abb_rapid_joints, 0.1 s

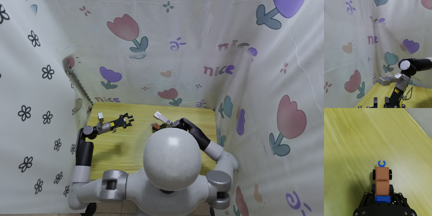R joints 41 27 -58 -96 45 59 3, 444 43 63, 33 51 -79, 84 -55 -1, 30. L joints 3 48 -8 -97 -47 6 -68, 409 218 280, 40 -91 0, -91 -40 0, 17. Camera -91 25 1265, 51 0 -86, 2 -100 1
T_ROB_R: MoveAbsJ [41.1,26.7,-57.6,-95.5,44.5,59.0,3.5], vmax, fine, tool0;
T_ROB_R: g_MoveTo 30.2;
T_ROB_L: MoveAbsJ [2.9,47.6,-8.2,-96.8,-47.5,6.0,-67.9], vmax, fine, tool0;
T_ROB_L: g_MoveTo 16.8;

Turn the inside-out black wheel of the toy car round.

T_ROB_R: MoveAbsJ [43.9,30.5,-58.0,-99.0,45.9,54.1,7.3], vmax, fine, tool0;
T_ROB_R: g_MoveTo 19.2;
T_ROB_L: MoveAbsJ [3.2,48.0,-8.0,-96.7,-47.7,5.7,-67.9], vmax, fine, tool0;
T_ROB_L: g_MoveTo 15.2;
